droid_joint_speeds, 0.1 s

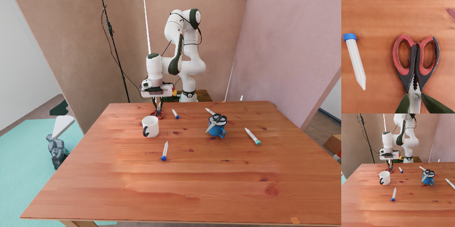R joints -10 -18 -31 -152 -12 139 17, 318 -260 14, 0 0 -100, -3 -100 0, 25. Camera 1112 -184 490, -83 1 -55, 3 100 -4

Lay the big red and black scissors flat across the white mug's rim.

[-0.03, -0.20, 0.08, 0.12, -0.03, -0.32, 0.04, 1.00]
